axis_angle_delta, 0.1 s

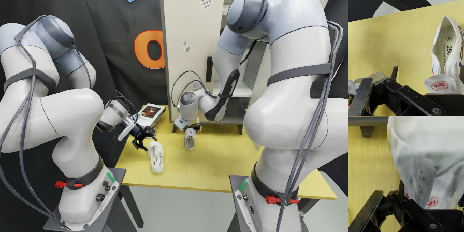R 445 -53 130, 37 -4 -93, 0 -100 4, 69. L 322 168 119, -31 -72 -62, -23 69 -68, 88. Camera -295 -56 815, 79 11 -60, 10 -99 -5

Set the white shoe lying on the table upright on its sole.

right position: -0.2 -0.2 0.1; rotation: -0.38 0.86 -0.34 0.2; gripper: 2.9
left position: 0.0 0.0 0.0; rotation: -0.34 -0.82 -0.45 0.2
